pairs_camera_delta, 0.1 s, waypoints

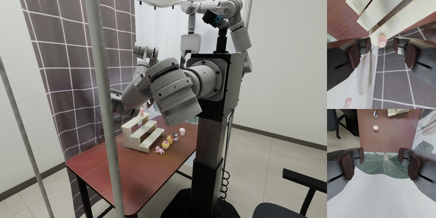R 208 -310 1316, -2 95 31, -80 -20 56, 101. L -150 -21 1189, -24 63 74, -90 14 -41, 72. Camera 651, 0 -94 -34

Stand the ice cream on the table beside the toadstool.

R: position x=+0 y=+0 z=+0 rotation rx=+0.0 ry=+0.0 rz=-0.1 | L: position x=-2 y=+9 z=+9 rotation rx=-0.5 ry=-0.3 rz=-0.5 grip=-1
